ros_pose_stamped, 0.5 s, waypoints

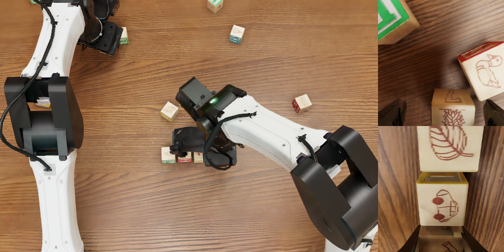R 267 -39 27, -1 -1 -100, 100 0 -1, 30. L 556 222 25, 25 -9 -96, -34 -94 0, 62. Camera 28 30 890, 33 -1 -94, -3 -100 0
right_pose: {position: {x: 0.2668, y: -0.0389, z: 0.0267}, orientation: {x: -0.707, y: -0.707, z: 0.009, w: 0.001}}
right_gripper: {position: 0.0298}
left_pose: {position: {x: 0.5561, y: 0.2219, z: 0.0252}, orientation: {x: 0.976, y: -0.172, z: 0.132, w: 0.023}}
left_gripper: {position: 0.0617}

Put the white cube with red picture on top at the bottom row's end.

right_pose: {position: {x: 0.2668, y: -0.0390, z: 0.0267}, orientation: {x: -0.707, y: -0.707, z: 0.009, w: 0.001}}
right_gripper: {position: 0.0621}
left_pose: {position: {x: 0.5531, y: 0.2209, z: 0.0218}, orientation: {x: 0.977, y: -0.173, z: 0.125, w: 0.022}}
left_gripper: {position: 0.0625}
